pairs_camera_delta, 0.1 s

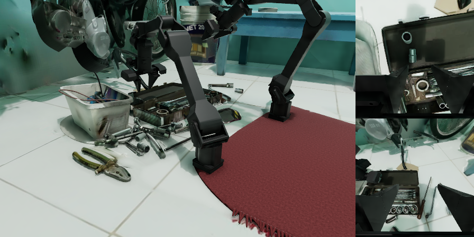R 142 -355 1106, -57 40 72, 67 -28 68, 86. L -141 -128 1065, -9 83 55, 78 -29 56, 50. Camera 409, 0 -92 -40

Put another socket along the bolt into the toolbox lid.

R: rotation rx=+0.0 ry=-0.1 rz=+0.0 | L: position x=+11 y=-9 z=-2 rotation rx=+0.8 ry=+0.0 rz=+0.0 grip=+1
